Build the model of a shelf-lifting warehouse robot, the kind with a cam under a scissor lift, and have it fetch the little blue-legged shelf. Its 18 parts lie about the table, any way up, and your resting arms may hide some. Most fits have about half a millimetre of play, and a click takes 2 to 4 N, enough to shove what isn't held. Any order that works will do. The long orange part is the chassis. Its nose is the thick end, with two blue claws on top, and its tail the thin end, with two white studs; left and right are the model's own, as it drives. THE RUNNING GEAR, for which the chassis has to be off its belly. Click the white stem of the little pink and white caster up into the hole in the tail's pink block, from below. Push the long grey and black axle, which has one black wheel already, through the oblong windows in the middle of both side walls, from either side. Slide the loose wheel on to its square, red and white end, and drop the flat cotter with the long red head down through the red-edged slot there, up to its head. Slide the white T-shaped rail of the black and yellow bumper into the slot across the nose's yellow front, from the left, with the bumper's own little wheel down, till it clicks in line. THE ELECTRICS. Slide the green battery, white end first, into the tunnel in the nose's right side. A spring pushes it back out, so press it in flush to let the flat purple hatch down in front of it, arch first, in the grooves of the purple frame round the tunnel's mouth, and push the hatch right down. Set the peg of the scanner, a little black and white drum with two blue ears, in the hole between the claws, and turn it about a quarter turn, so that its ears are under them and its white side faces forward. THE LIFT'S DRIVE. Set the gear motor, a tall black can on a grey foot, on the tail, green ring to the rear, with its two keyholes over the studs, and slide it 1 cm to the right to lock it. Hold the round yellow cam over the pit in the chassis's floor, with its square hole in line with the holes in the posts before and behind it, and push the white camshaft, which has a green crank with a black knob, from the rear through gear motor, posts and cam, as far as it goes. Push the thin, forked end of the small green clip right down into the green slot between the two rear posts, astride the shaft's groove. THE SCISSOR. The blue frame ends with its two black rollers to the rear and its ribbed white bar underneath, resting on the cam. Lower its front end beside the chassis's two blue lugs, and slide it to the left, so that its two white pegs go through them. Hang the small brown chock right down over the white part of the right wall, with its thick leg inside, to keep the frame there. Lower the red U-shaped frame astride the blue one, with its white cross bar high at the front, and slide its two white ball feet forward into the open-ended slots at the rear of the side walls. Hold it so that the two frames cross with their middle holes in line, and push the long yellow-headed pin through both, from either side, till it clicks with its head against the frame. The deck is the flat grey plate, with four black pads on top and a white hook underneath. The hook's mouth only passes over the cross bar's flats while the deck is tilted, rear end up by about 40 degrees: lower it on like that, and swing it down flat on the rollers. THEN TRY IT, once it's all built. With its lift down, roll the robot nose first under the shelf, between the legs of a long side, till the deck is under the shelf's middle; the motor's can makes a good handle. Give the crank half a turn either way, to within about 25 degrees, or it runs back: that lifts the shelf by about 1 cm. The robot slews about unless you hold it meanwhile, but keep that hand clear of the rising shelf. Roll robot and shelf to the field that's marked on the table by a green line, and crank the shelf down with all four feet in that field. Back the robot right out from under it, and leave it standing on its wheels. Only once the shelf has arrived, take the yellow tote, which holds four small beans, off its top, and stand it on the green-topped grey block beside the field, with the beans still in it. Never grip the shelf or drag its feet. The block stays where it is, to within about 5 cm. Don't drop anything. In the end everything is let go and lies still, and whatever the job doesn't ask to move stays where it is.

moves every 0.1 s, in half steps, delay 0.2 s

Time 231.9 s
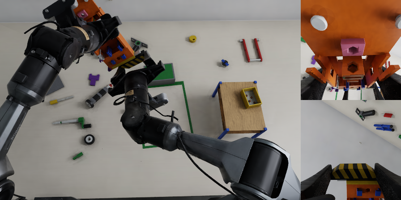C566 R488651350493533594414546477079 L467630357518570569587456522080

L497502501
L497504501
L497502501
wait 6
R503502502499504502490
R507504507500506504490
R511506509499508506490
R509508508499508506490
R511506509500508504490
R511506509500508504490
R511506509500508504490
R511506509500508504490
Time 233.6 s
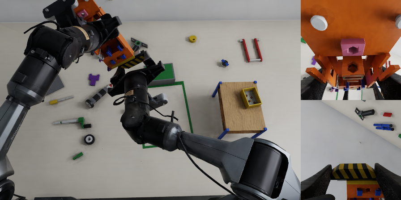C566 R488651349492533594414545477079 L467630357518570569587456521080

R511506509501508503490
R511506509499508502490
R511504509499506502490
R512504507
R510504506
